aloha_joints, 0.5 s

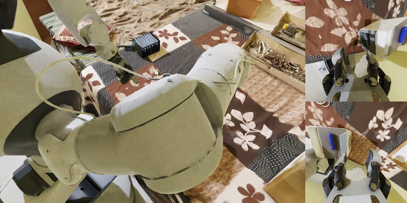R joints 78 -54 -92 -110 42 -9 43, 417 -334 246, 31 15 -94, 42 -91 -1, 59. L joints -30 -70 47 -118 -95 13 4, 361 -11 147, 24 -49 -84, 3 -86 51, 60. Camera -41 -502 839, 44 41 -80, 68 -73 0
[-0.529, -1.220, 0.822, -2.051, -1.662, 0.226, 0.073, 0.47, 1.363, -0.939, -1.609, -1.915, 0.728, -0.164, 0.757, 0.47]

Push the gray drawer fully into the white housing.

[-0.529, -1.220, 0.823, -2.051, -1.662, 0.226, 0.073, 0.47, 1.377, -0.924, -1.623, -1.911, 0.716, -0.176, 0.751, 0.48]
